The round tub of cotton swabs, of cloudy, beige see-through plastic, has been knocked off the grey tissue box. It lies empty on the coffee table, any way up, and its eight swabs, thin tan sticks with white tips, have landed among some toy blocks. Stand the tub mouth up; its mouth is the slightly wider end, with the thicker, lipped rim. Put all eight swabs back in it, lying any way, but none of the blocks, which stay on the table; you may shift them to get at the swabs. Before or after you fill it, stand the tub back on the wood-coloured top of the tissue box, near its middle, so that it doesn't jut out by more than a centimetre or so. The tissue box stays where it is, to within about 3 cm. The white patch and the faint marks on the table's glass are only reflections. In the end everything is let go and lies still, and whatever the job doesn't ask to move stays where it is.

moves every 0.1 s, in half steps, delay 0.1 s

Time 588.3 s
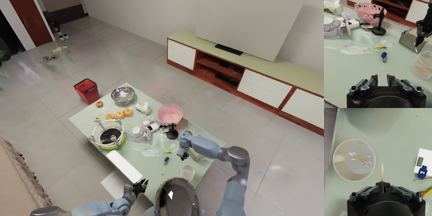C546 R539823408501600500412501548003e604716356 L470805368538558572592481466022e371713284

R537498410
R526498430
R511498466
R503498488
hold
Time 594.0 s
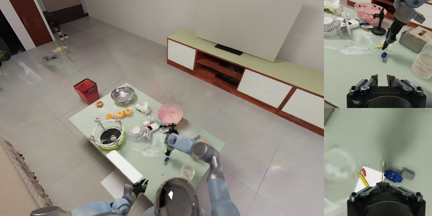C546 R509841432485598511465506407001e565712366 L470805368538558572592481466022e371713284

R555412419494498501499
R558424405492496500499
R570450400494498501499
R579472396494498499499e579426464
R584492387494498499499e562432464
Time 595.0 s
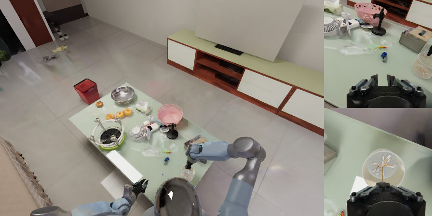C546 R544823393487599505465500406001e604682353 L470805368538558572592481466022e371713284

R500496502
hold
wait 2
R500522500
R500542500
R502570499e469538527
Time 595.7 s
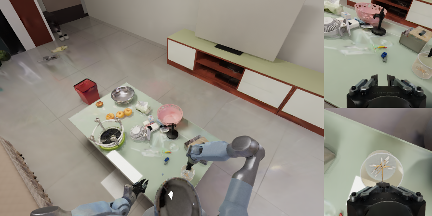C546 R545825392486599505465500406001e602682354 L470805368538558572592481466022e371713284

R502586500e464552530
R506576499
R506556501
R503526505500500498514
R501508502500500498511
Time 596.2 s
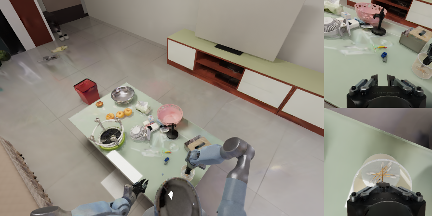C546 R545841392487599505465500406002e597690359 L470805368538558572592481466022e371713284

R499468504500500500508
R500436502
R493406511
R487396511
R458426545501524502500e474454498
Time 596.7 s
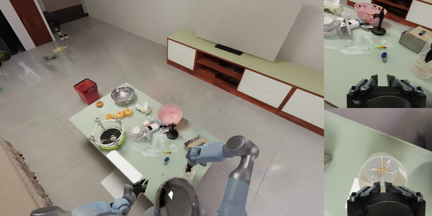C546 R545828393488599504465500406011e597684357 L470805368538558572592481466022e371713284

R435462570503548503500e448490518
R424488590506556501500
R420500598505562503500
R416512599507564506500
R417518601507562506500e424556531
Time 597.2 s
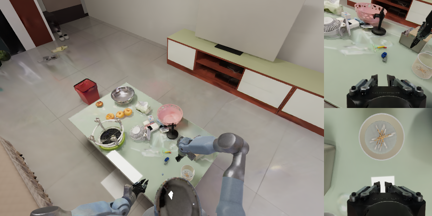C546 R527822411489599513426500433011e586685361 L470805368538558572592481466022e371713284

R421532596506562508500e423570528
R424538599508564510500
R428552591507566512500
R430560592507564512500
R447552573506552510500e443614496
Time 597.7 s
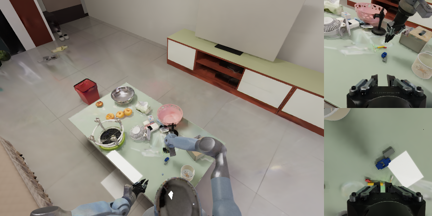C546 R506832434492597523401495485011e567703367 L470805368538558572592481466022e371713284

R462540561506540510500e460600488
R482520533502522507500
R495506511501508502500
R501498504
hold
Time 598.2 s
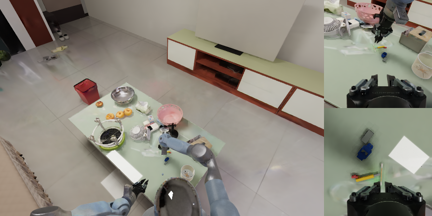C546 R499838443493596528401490507011e558720366 L470805368538558572592481466022e371713284

hold
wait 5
R498520508510502492500
R496538516522504487500
R490546506513500491500
R493542502
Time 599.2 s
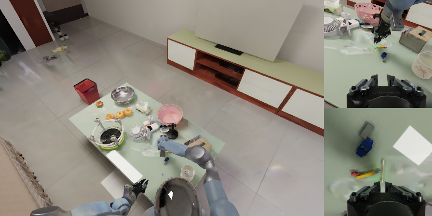C546 R499842446499593537400495508011e556725365 L470805368538558572592481466022e371713284

R501526511
R501522502
R500514500
R500512498
R502512499500502500489
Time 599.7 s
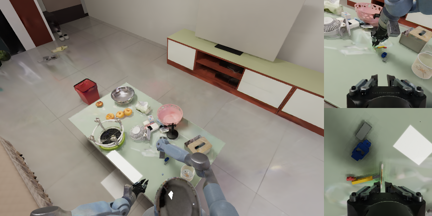C546 R498847447498593538400495508011e556739360 L470805368538558572592481466022e371713284

R503512497498502500489
R501512494498500500495
R499510494
R508482485
R516456477
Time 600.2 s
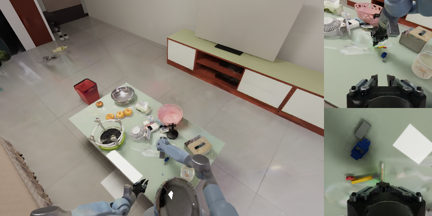C546 R499847447499593538401495509001e559742359 L470805368538558572592481466022e371713284

R535430459498500500499
R549422436496498499499
R557424421496496501499
R553422418496494501499e615486477
R558434415496494499499e609490469
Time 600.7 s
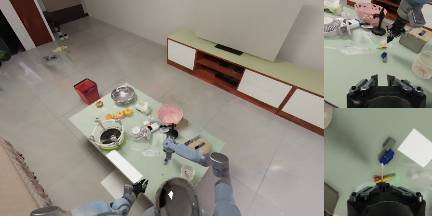C546 R514831434502594534401498511001e584736358 L470805368538558572592481466022e371713284

R561448410496496501499
R572472402494498501499
R575484403494498501499
R576498399494496499499
R580500402496496499499
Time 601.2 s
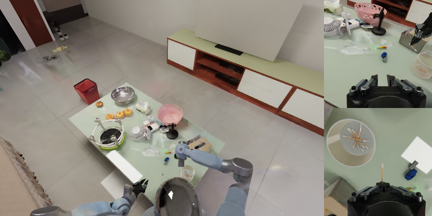C546 R535822412502595530401499510001e610733347 L470805368538558572592481466022e371713284

R566504417496498499499
R549502436
R521502466
R505502487e504490499
R496500499e496492507
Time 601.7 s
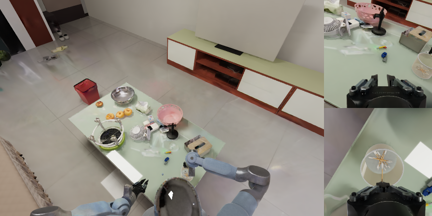C546 R548822396502596528400500510001e624730336 L470805368538558572592481466022e371713284

hold
hold
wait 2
R498522500
R498544500
R505574497
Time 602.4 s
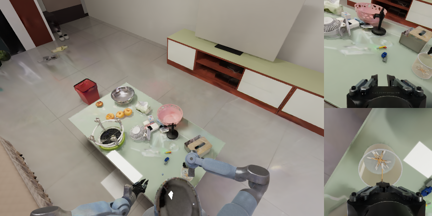C546 R547824397502596528400499509001e624730337 L470805368538558572592481466022e371713284

R504590499
R507578498
R507556498
R506526501499500498514
R504510499499500498513
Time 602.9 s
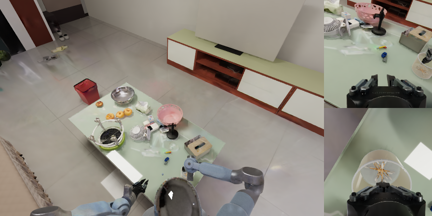C546 R547841396502596528400499509002e621736337 L470805368538558572592481466022e371713284

R501472502500500500510
R501442502
R502408507e521476491
R501394502e521472491
R525420492485498502516
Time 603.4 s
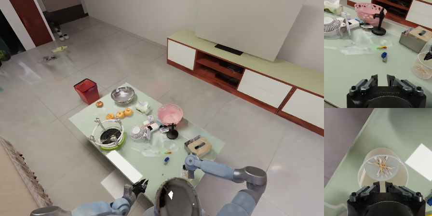C546 R548829396503596527400500509013e623732336 L470805368538558572592481466022e371713284

R548452481470494503516
R571480487467498500512
R567494488465498502500
R542500498479500501500e502474507
R522500512e501480506
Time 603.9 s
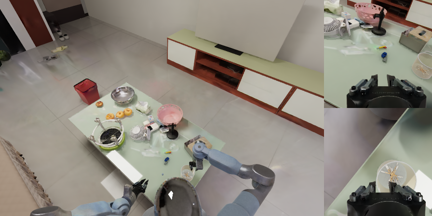C546 R558820390499600500400499504030e627725335 L470805368538558572592481466022e371713284

R504500501
hold
hold
hold
hold
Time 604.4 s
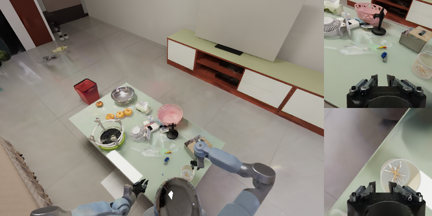C546 R560821390499600499400500505030e627723335 L470805368538558572592481466022e371713284

hold
hold
R502526500
R502552500
R503566495
R503564495
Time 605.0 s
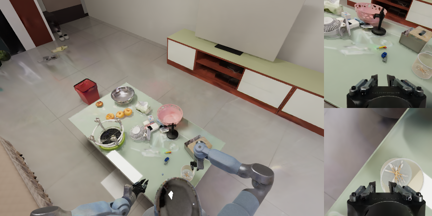C546 R560827391499600500400499505030e627725336 L470805368538558572592481466022e371713284

R503538497500500498470e492500508
R503514497500500498470e496488509
R499498504500500500481
hold
hold
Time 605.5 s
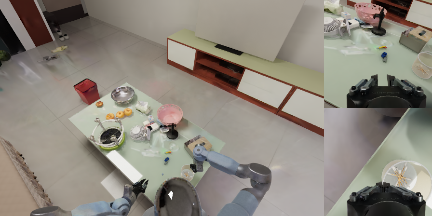C546 R561833390500600500400500506003e626725337 L470805368538558572592481466022e371713284

hold
R501470502500504500498
R501440504500510500498
R504400517502538500498
R507380522502564500498
R519378548504572499498
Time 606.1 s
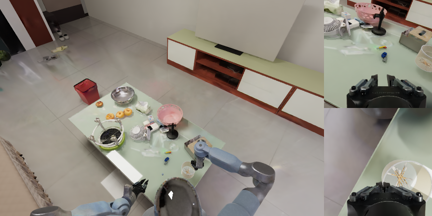C546 R561819391500600498404500526003e627721337 L470805368538558572592481466022e371713284

R526388562502572500498e501446511
R543430591502574500498e486456523
R559468618502574499498
R567500620499576498498
R569506622500578500498
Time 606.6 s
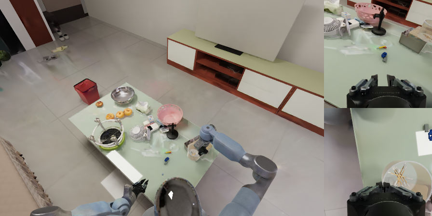C546 R570801412500600500441500580003e624712341 L470805368538558572592481466022e371713284

R556506600500564500498
R547508577500550500498e458488537
R523506539500526500498e476486521
R519498515500508498498
R504498501
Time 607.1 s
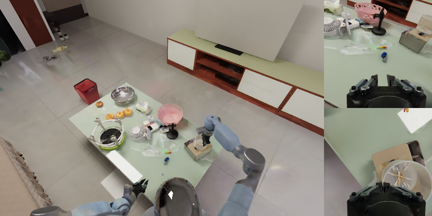C546 R580802431500600500479500598003e615712349 L470805368538558572592481466022e371713284

R502500500
hold
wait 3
R500516500
R500530500
R500532498
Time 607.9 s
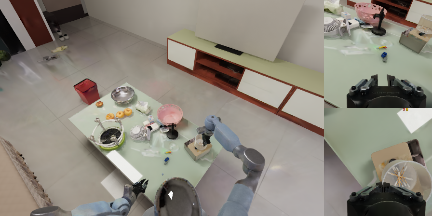C546 R580804432499600500479499598003e615712349 L470805368538558572592481466022e371713284

R500526498
R502514500500500500524e497488503
R502506499500500500524e499486504
R506498501500500498519
R502500500500500498505
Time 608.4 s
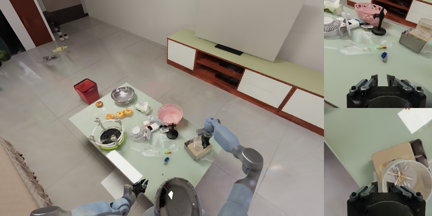C546 R580808431499600500479500598023e614712350 L470805368538558572592481466022e371713284

hold
hold
hold
R500472500
R500446500
R499426489
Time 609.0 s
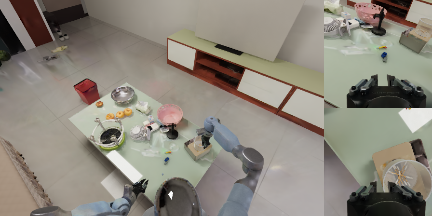C546 R580805431500600500479500598025e615710349 L470805368538558572592481466022e371713284

R498424473
R491442436e549452459
R482458405e561456443
R483470385
R477470383
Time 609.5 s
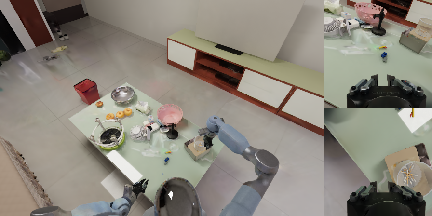C546 R579790417500600501481500598025e625701341 L470805368538558572592481466022e371713284

R482476405
R487482429
R493492463e513478481
R497498487e504480493
hold
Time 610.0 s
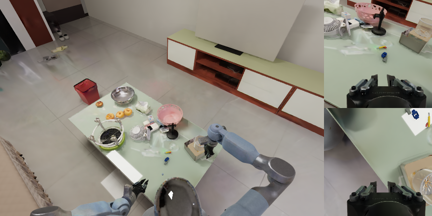C546 R576785399500600500479500598025e634697330 L470805368538558572592481466022e371713284

hold
hold
hold
hold
hold
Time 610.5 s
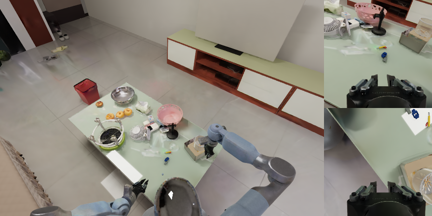C546 R576785399500600500479500598025e634697330 L470805368538558572592481466022e371713284

hold
hold
hold
hold
hold
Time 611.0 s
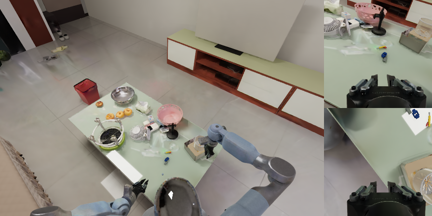C546 R576785399500600500479500598025e634697330 L470805368538558572592481466022e371713284

hold
hold
hold
hold
hold
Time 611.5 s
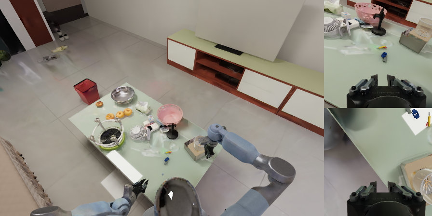C546 R576785399500600500479500598025e634697330 L470805368538558572592481466022e371713284

done
